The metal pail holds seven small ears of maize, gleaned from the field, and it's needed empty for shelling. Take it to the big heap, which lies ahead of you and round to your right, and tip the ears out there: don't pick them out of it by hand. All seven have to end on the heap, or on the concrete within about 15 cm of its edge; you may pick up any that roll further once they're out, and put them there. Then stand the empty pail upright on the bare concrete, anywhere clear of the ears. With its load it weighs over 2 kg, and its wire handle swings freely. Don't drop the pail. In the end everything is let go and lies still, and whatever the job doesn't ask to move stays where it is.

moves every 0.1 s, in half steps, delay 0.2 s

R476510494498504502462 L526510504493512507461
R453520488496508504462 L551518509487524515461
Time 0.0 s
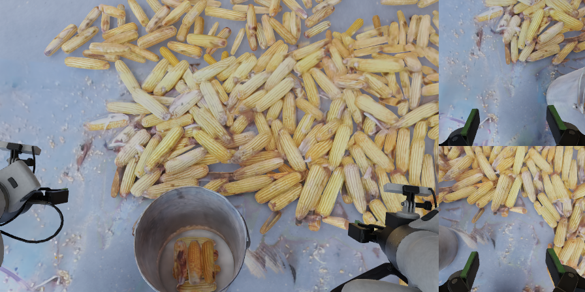C561 R591704313507587549600497490086e559662165 L401707335507588546599498489086e399661186

R431528482493512505464 L575526513480536520464
R418530476493514505473 L587528518476540524474
R414530472493516505482 L588526522474542526483
R414530470493516507491 L586524524473544528492
R417530468493516507500 L584524526471544527500
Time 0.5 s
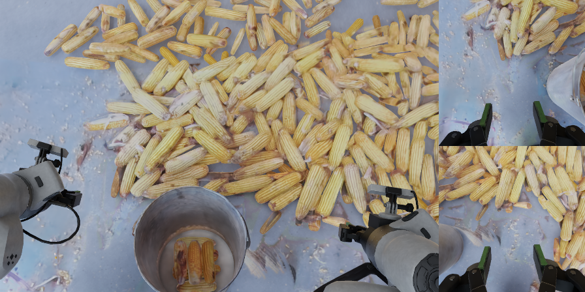C561 R583708313508588546599498486056e558663165 L409710335506591541597504476055e397658189

R419530468493516507500 L584524526471544527500
R418530470493516507500 L584524528473544528500
R418532470493516507500 L584524528473544530500
R418532470493516507500 L586524528473544530500
R420532471493516507500 L586522528473544528500
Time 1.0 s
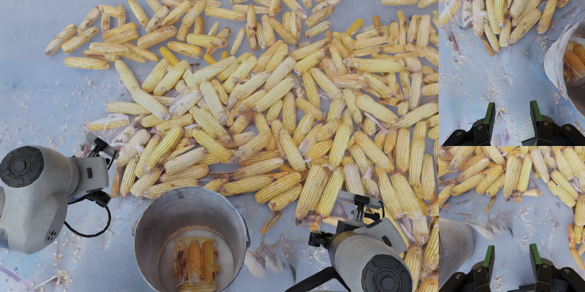C561 R567714308509591541597501477047e557666162 L427717338500597525584514448047e396645206

R420532471493518505500 L586522528473544528500
R420532471491518505500 L586522528473544528500
R420532471491518505500 L586524528473544528500
R420532471491516507500 L586524528473544530500
R418532472491516507500 L588524528473544530500
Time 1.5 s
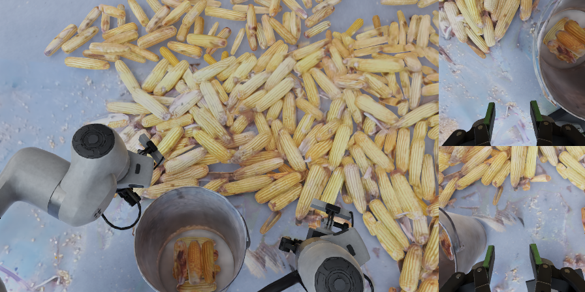C561 R552720305510593537594503467047e558667162 L442722341489599512564517425047e400637225

R416534474489516507500 L588522530473544528500
R416534474489516507500 L590522530473544528500
R414532474487516507500 L588522530473542528500
R412530476487516507500 L590522530473542528500
R410528476487516507500e481472526 L589522532473544528500
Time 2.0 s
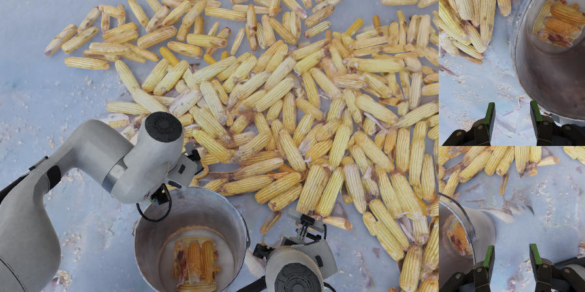C561 R538727300510594533591505459047e558667162 L458728343475597503540513409047e409635245

R431520482489512505500e482476522 L566514528480532520500
R437518484489512505500 L562512526482528518500
R443516485489512505500 L554510525482528518500
R443516485489512505500 L552506521484528519500
R455510488492510503500 L541502518489520515500
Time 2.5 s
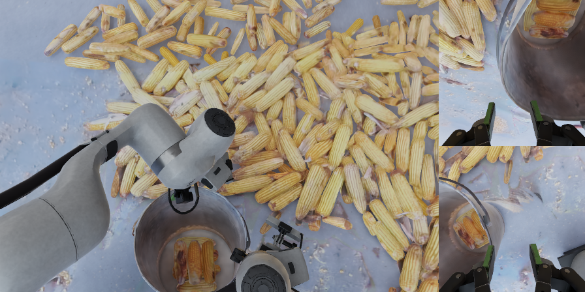C561 R526732297509595529588506452047e557664164 L471733346463593498518505402047e418637263

R459508488492508503500 L537502515489518513500
R463508489492508503500 L531498515489516511500
R465508489492508503500 L527496515491516511500
R467508491492506503500 L525496512493514509500
R469506491494506503500 L525498512493514509500
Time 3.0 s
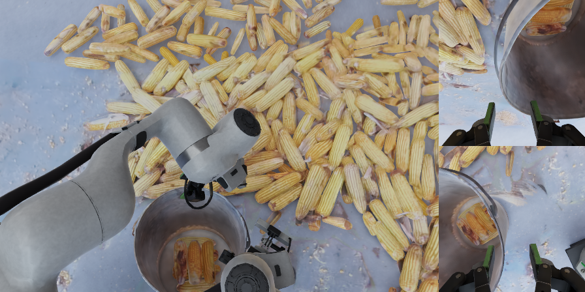C561 R520734296509596526585507448047e556662166 L478735348456590496507499400047e424641272

R471504491494506503500e481492510 L523498510493514509500
R471504491494506503500 L521496510493514509500
R474504494494506501500 L521496510493512509500
R480502496494506501500 L515494509495508508500
R486500499494506499500 L509492507497506506500
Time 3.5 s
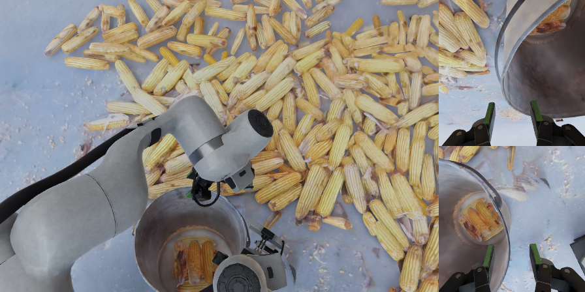C561 R516736294507597525584507447047e555661167 L482736349452588496500496400047e428644276

R490498499496504500500 L505492507498506504500
R492496499496504500500 L501490506498504504500
R492496499496504502500 L502488504498504504500
R492496499496504502500 L502490504498504504500
R494496499 L502492504
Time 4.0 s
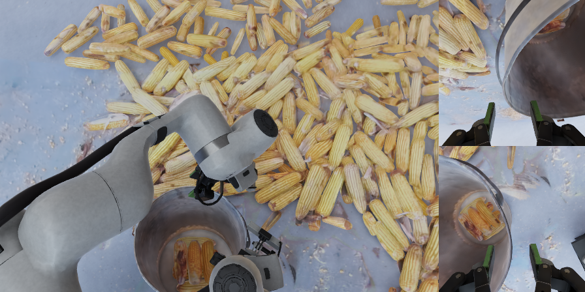C561 R515736294508597524584507446047e555661167 L483737350451587496499494400047e429645278

R496498500 L502496502
hold
hold
hold
hold
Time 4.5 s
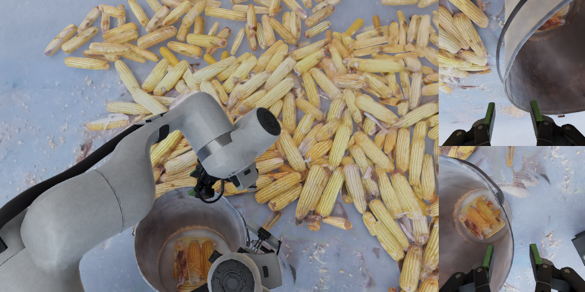C561 R514736294508597522583506445047e553660168 L483735350450587496497493400047e430646279

hold
R502514504 L502514504
R503528510 L503528508
R503554510 L503544508
R505568512 L503554508
R507572511 L505556509
R509554511 L505544507504498496500
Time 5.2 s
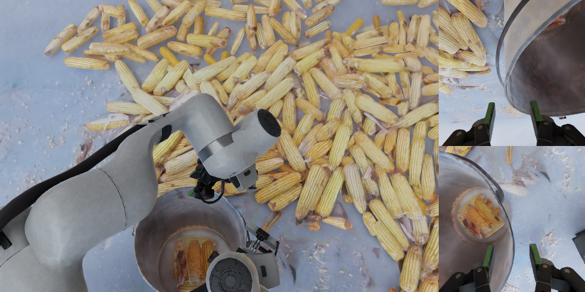C561 R513739294508598521583505444047e552659169 L483738350449586495497492400047e430647280

R507546511 L504540504506498497500
R507538511 L502534504506498497500
R505536511 L502532502506498497500
R507534511 L502530502507498495500
R507530511e489498505 L502530502507498495500
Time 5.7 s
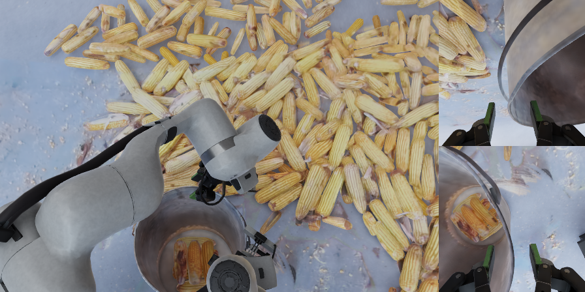C561 R513748294508598520583505444047e551657172 L483745351448585494496491401047e432649283

R509528511e488500503 L500528502507496495500
R509526511 L500526502506496497500
R511524511506498499500 L500526504506496497500
R511522511506498499500 L500524504506496497500
R511516511506498499500 L500520504507496495500
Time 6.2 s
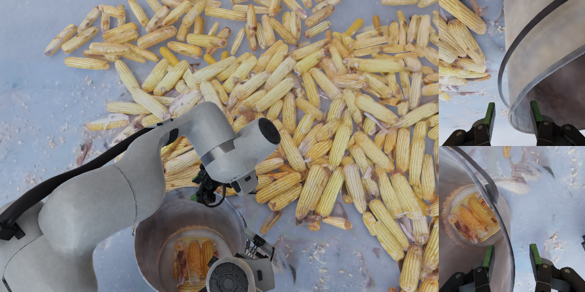C561 R513753294508598520582505443047e549656174 L484748351448585494496490401047e432649284

R511510513506498501500 L500516504507496495500
R511506513506498501500 L498514502509498495500
R511506513506498501500 L498512502506496497500
R511504511506498501500 L498512502506496497500
R509504509 L496508502506498497500
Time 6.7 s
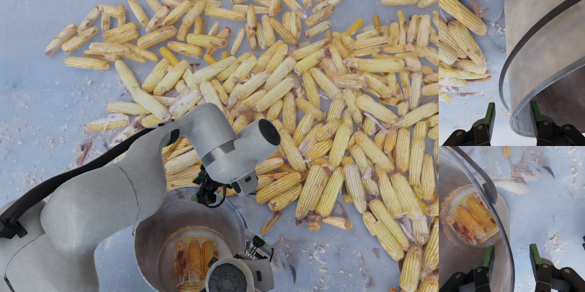C561 R513755294508598520582505443047e549656174 L484749351449586494496491401047e433650284

R506504505 L496504502
L494498497
L494492497
L496492498
L500494498
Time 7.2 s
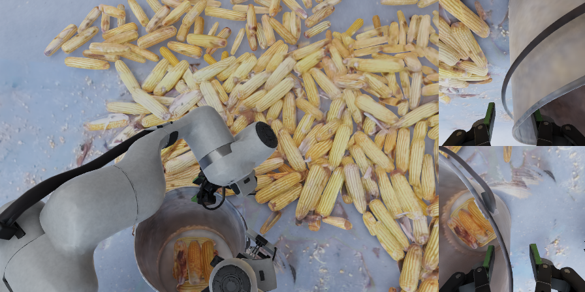C561 R515755295508597522582506444047e549656175 L484751352450587496497493400047e432649284

hold
hold
L502504500
hold
hold
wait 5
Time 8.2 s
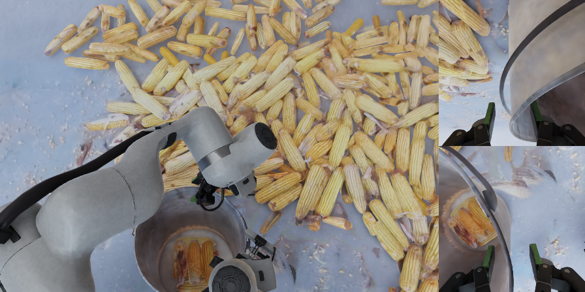C561 R514755295508597522583506445047e549656174 L483750351450587497497494400047e432648282

hold
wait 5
R500498500500500500460 L502498502500500500460
R500498500500500500460 L502498502500500500460
R500498500500500500460 L502498502500500500460
R500498500500500500465 L502498502500500500465
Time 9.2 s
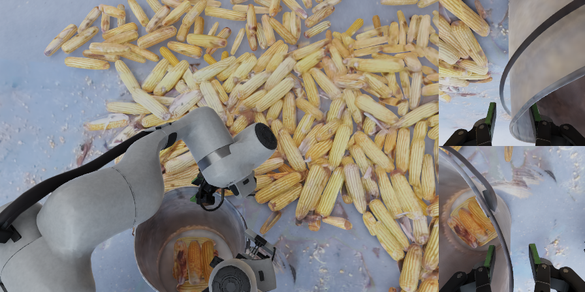C561 R514755295508597522583506445040e549656174 L483751351450587497497494400040e432648283

R500498500500500500474 L500500500498500500475
R500498500500500500483 L500500500498500500484
R502500500500500500491 L500500496498500500492
R502500498498500500494 L500500496498500500492
R502500498498500500494 L500500496498498500492
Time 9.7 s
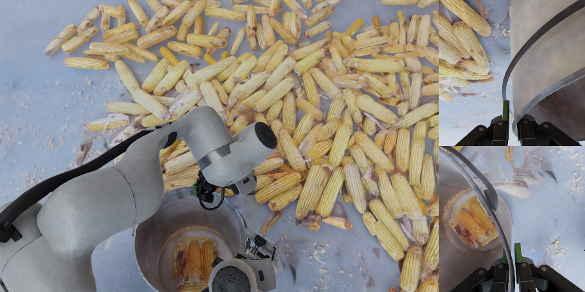C561 R514755295507597523583507445006e549656174 L484751352450587497496494400008e432648283

R502500498498500500494 L500500496
L500500496
L500500496
L500500496
L500500496
L500500496
L500500496
L500500496
L500500496
L500500496
L500500496
L500500496
L500500496
R495482493500500496494 L493480491500500498492
R487462491503500492494 L485462487501500494492
R479442488505500488494 L477444484503500492492
R473424487507500487494 L467424483505500488492
R467412493511502487494 L459408484509500489492
R462404497513502489495 L455396488511500489492
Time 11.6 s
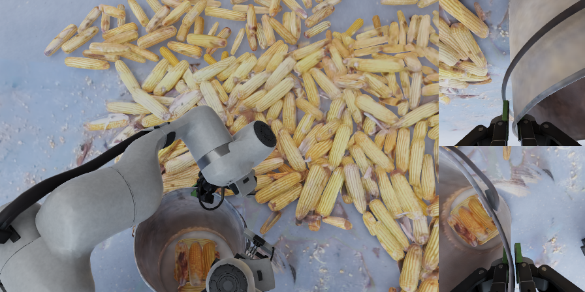C561 R514753294510597521583503445006e549656174 L484750351452587495497493400009e431648282

R460400500513502491495 L455388492513502489491
R458398502513502493495 L454386494513502489491
R459416504510500497495 L460406498513502493491
R463438507510500499495 L466426501511502495491
R469454507508500501495 L472444503510502497491
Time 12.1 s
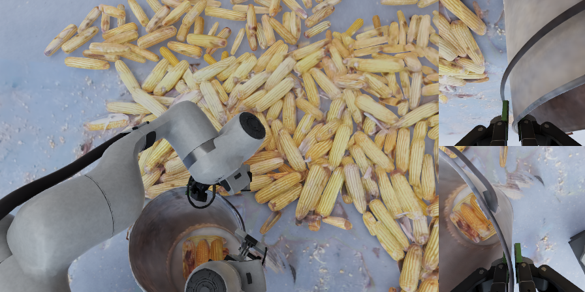C561 R512742292518596522583498445005e549660169 L481740348457590495498493400009e426643275

R473464508508500501495 L476454504508504499491
R475466510508500501495 L480458504508504499491
R477466510508500503495 L479456506508504499491
R477468512508500501495 L481458506508504499491
R483472510506500501495 L485464507508502499491
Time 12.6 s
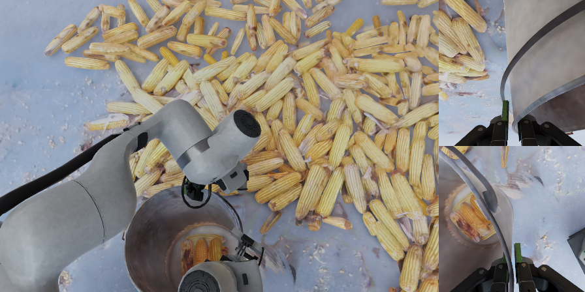C561 R510740291518596523583497445005e549661168 L479737347458591496498494400009e424641272

R487482509 L491476505506502499491
R493492505 L498490502
R498500504 L504500500
R502506502 L508508501
R502506502 L508510501
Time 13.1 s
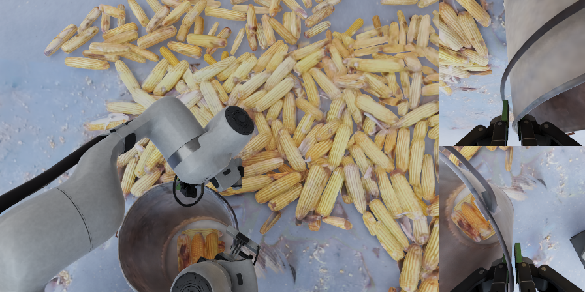C561 R507735292518595526583499445005e549662168 L476731348459591499497498400009e421639267

R502506504 L508508501
R502506504 L508506501
R500504504 L506504501
R500504502 L506504501
R500504502 L504504498
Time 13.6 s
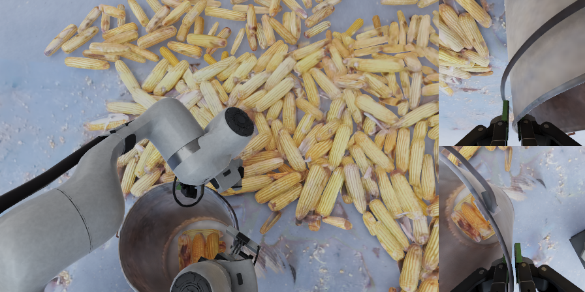C561 R508735292518595526583499445005e548662168 L476731348459591500496498400009e421639267

R498502502 L504502498
R498502504 L504500498
R498500504
R498500504 L504498500
R498500504 L504498500
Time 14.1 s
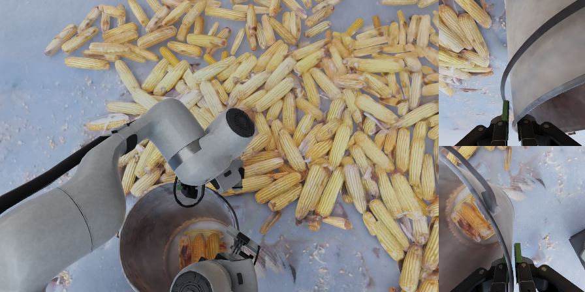C561 R508736292518595525583499444005e548662168 L476732348459591500496498400009e421639268

R498500504 L502496500
R498500504 L502496498
R496500502 L502496498
R496498502 L500498498
R496498502 L500498496
R496498500 L500498496
R496498500 L500498496
R499474514500490500495 L486480499498490498492
R502450526498482496495 L472462501496480496492
R508436545497470494495 L457456504495470491492
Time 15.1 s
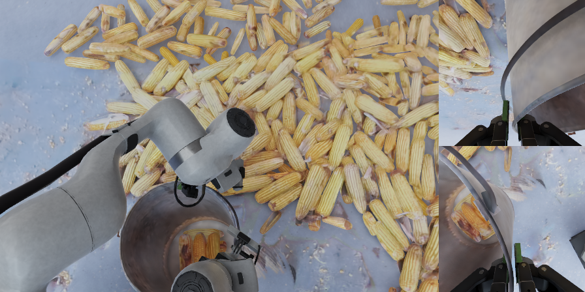C561 R508736292518595525583499445005e548662169 L476732349459591500496499400009e421639268

R511428557495462489495 L447456505493462489492
R512428567493456489495 L442462503491456487491
R512432571491454487495 L440470500491454487491
R509434577491452487495 L440476496489452487491
R509436581491450487495 L442478493489450485491
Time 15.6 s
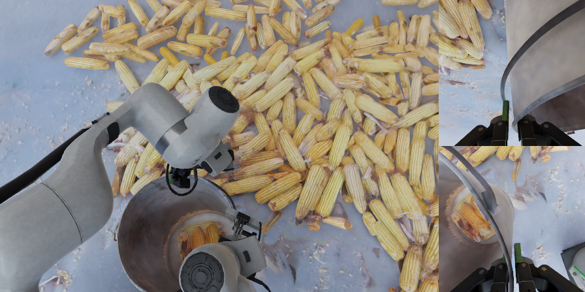C561 R511727301516595527592495461005e547658173 L469725350462592491515496401009e419639268

R503450558493462489495 L459486492491464489491
R500448560493462489495 L463486489491464487491
R500444562491460487495 L463486487491462487491
R501448554493464487495 L469488485491466487491
R498444564493462485495 L471486483491462485491
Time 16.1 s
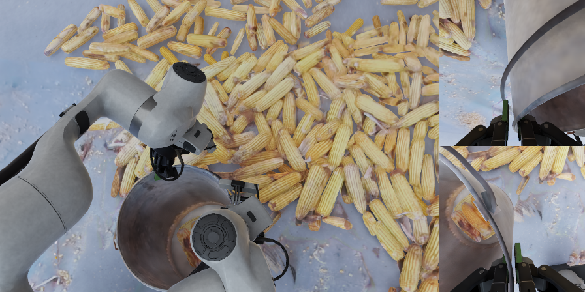C561 R514719314515595528598489485005e547649184 L461721351471593479539491408009e416638267

R498440570494458483495 L472486481491458485491
R497446558493464485495 L478488482493464485491
R494444564494462483495 L480488478492462483491
R494442570494458481495 L482490474492458483491
R493450556495464484495 L486494473492464483491
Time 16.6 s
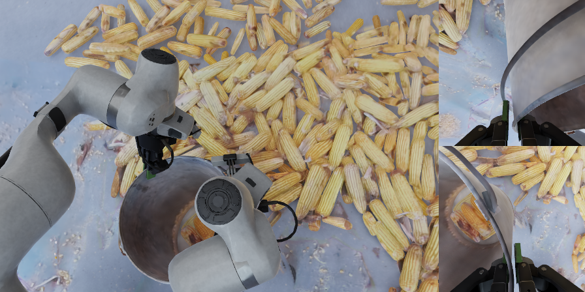C561 R516711325515595528598482508005e548643195 L456718351482594471557485419009e414637266

R490448561496462482495 L491496471492460481491
R490446567496460480495 L493498467492458479491
R489452553496466482495 L497500468494464481491
R486450561498464478495 L503504470494462477491
R486446569498460474495 L509506471496458474491
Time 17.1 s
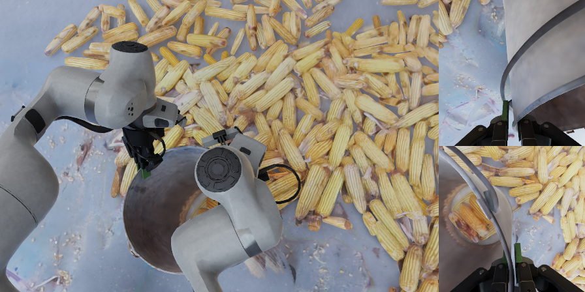C561 R517705338516594530592474530005e549639206 L454716349496594465572479434009e411637264

R487454555500468478495 L512510475496466476491
R482454563502466474495 L516514477499462472491
R477454570503462470495 L520518482499460470491
R475452580507456465495 L528524484499454464491
R470452590510452461494 L531526489501452462491
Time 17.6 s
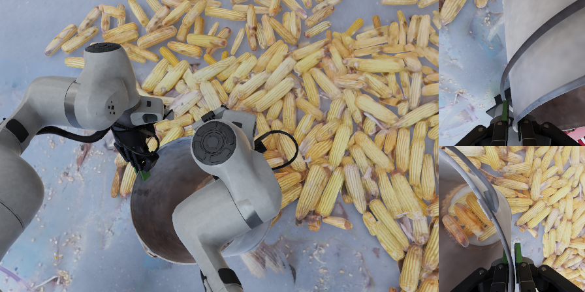C561 R517699349519592534581466547006e551636217 L454716348511593464581471449009e409636261

R465452591512452461494 L537526493504452460491
R461454593516450461494 L538524498504452460491
R455456594518450461494 L544520504506450458491
R453454594520448462494 L547518508508450459491
R447454594521448464493 L551516517510450459491
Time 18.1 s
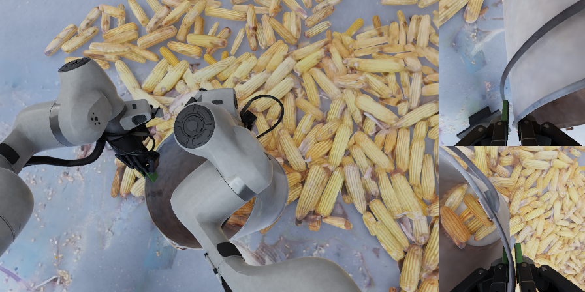C561 R517694363526587542561451562006e553635228 L459721349532590469585458467009e407635256

R443452593523448466493 L554514523514448459491
R437450593523448466492 L555512535516448459491
R431450590525446466492 L556512543518448461490
R428448588527448466492 L557512557522450462490
R422448587529448467492 L556512569526452462490
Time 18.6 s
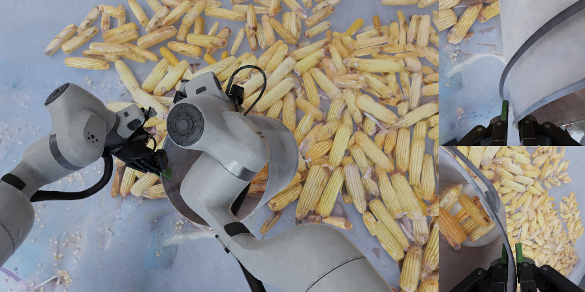C561 R514690383528575560529434569009e556636241 L468727354557581487580442488011e406634253

R426456559522460474491 L539504556521464472490
R425464553522464476491 L532508565522468476490
R425470553522464476491 L531512575522468478490
R423470551522464476491 L531514579524468478490
R423476553524464478490 L532520591524468478490
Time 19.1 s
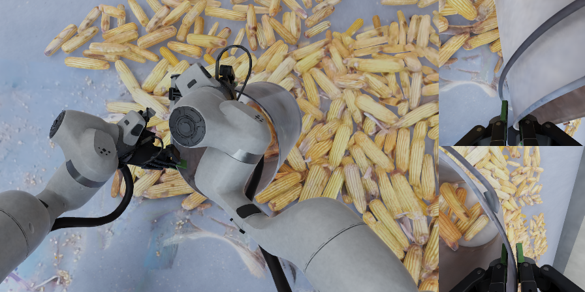C561 R511686398524564573504424565010e560638251 L478731364570571508571429499012e408635255

R421480553524464478490 L529520597526468480490
R421480551524466480490 L525518603524470482490
R421482551526466482490 L524520609526470484490
R419484549526468482490 L522520614525470486490
R420484543528470482490 L517518616525472488490
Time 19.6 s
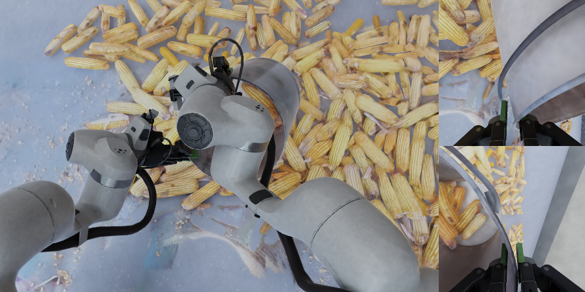C561 R508687410518554582485419556010e563641260 L485738375576560526562421502013e411637265

R420486541528472484490 L515518618525474488490
R418488539528472484490 L511518622525474488490
R418488535528472484490 L509514621525474490490
R417490532528474484490 L507514623525476490490
R417492532528474484490 L504514627525478492490
